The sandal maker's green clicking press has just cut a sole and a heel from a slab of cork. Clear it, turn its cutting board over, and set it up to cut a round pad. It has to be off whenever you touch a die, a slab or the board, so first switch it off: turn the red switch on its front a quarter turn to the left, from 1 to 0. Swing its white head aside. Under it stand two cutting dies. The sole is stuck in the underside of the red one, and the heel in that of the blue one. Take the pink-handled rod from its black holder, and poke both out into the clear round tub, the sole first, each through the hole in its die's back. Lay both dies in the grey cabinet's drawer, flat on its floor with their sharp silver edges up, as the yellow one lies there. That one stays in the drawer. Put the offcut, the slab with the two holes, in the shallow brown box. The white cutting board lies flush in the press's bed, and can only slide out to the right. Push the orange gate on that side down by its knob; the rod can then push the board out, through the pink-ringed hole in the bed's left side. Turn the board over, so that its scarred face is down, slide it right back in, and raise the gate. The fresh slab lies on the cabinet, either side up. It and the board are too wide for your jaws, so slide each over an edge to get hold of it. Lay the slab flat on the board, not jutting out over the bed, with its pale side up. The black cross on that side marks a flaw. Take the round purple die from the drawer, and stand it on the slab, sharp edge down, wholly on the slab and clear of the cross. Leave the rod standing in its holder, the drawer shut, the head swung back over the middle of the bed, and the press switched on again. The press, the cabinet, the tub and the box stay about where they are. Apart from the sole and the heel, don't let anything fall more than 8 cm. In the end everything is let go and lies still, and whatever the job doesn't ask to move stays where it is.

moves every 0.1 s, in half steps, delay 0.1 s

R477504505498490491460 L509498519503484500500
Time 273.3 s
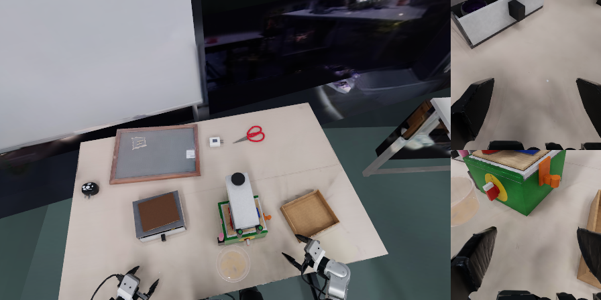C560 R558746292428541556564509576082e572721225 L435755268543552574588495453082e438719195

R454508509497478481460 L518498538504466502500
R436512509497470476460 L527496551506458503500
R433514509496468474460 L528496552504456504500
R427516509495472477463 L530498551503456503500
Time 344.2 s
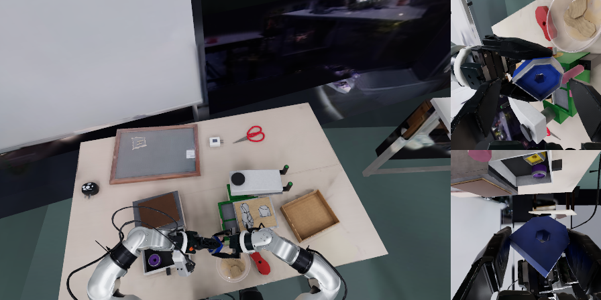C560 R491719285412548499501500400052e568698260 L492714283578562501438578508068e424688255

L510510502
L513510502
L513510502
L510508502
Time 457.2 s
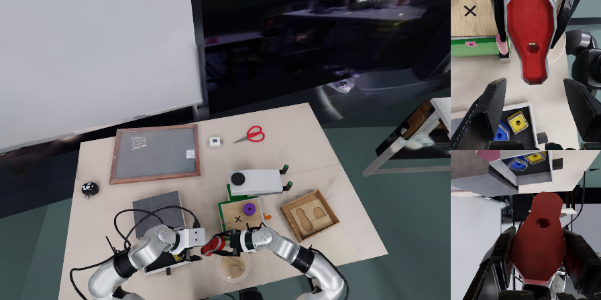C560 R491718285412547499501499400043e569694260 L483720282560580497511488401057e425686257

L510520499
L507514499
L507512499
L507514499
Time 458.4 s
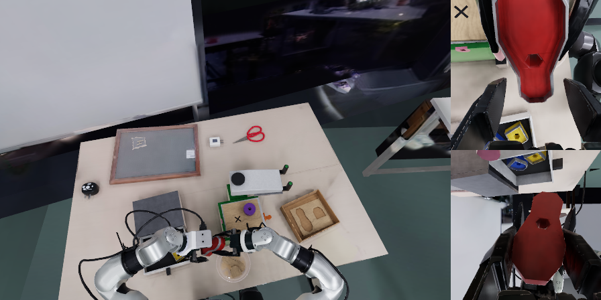C560 R491718285412547499501499400043e569694260 L487726282560580496510488401057e426690259

L497502500500498500461
L500500500500500500475
L500500500500500500485
L500500500500500500485
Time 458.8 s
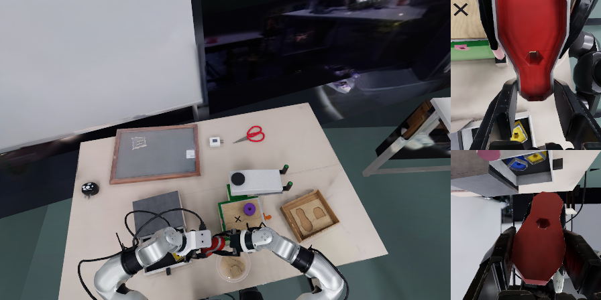C560 R491719285412547499501499400043e569694260 L487726282560580496511487401034e426690259

L500500500500500500485
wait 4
R500500500500500500522
R500500500500500500522
R500500500500500500517
hold
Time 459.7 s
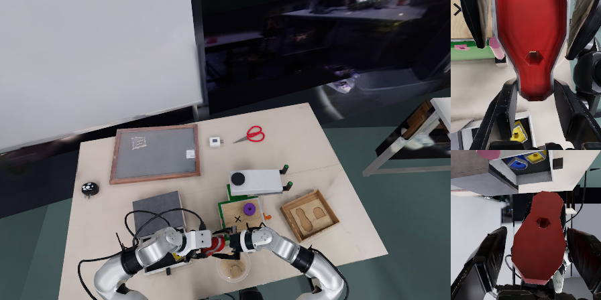C560 R491718285412547499501500400062e569694260 L487726282560580496511487401034e426690259

hold
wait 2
R527488500 L486482502501502501490
R554474500 L470464503
R559468500 L464458505504502502490
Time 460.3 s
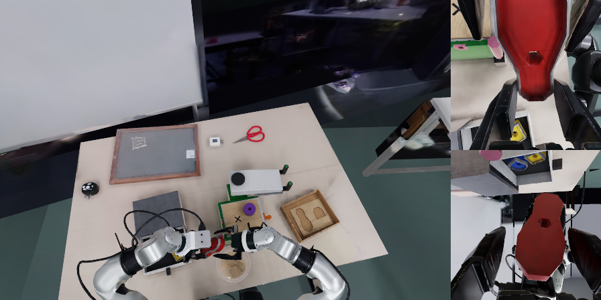C560 R494717285412547499501500400064e570693259 L485724281560580495510487401034e426689258

R556476506491514505500 L463478509512512508490
R556486511484528509500 L461494511522524515490
R550496517480538510500e522474453 L461512514529532520490
R535500517480538510500e515478463 L464520511530534521490
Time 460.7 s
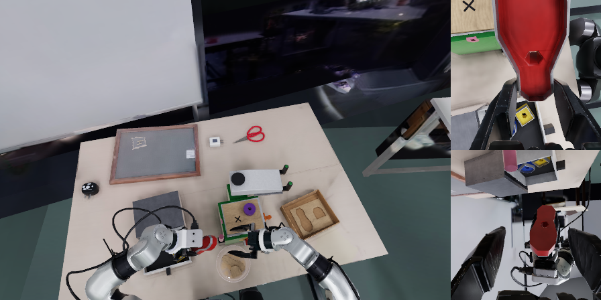C560 R505714288412546508489495401064e575689250 L479721283555583497503495400034e424686254

R526510517478538509500 L468526510530536521490
R528516516477540510500 L468528510530536521490
R529518517477542510500 L468528510530536521490
R528516516477542510500 L468528510529536523490
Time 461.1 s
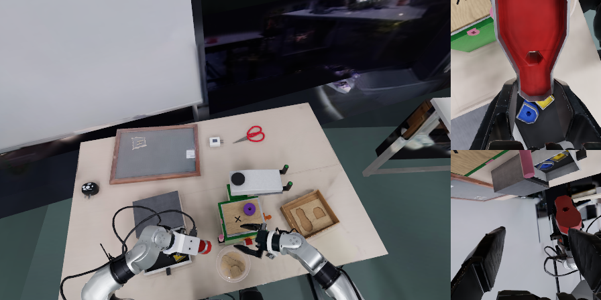C560 R511715292414544525466484407064e577686245 L473725284545589502482511402034e422686251

R526516517477540510500 L466528510529536523490
R529516517477540510500 L464530511527536521490
R518512511448546523500 L463530509526538523490
R508508503419552538500 L463528512524538524490
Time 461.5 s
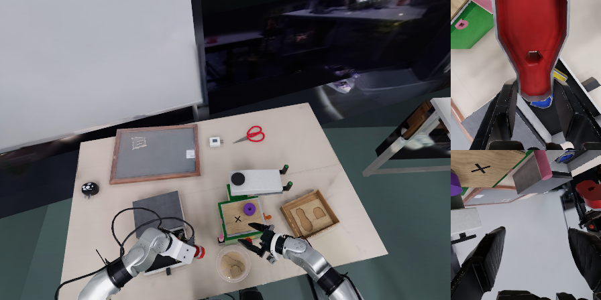C560 R516717295419543540445470422064e578684241 L467730286535593508460523411034e420686248

R502508496398554551500 L457528512521538524490
R502508496394556556500 L454528512521538524490
R500506494392556557500 L451530512517538525490
R500504494392556557500 L450530513516540526490
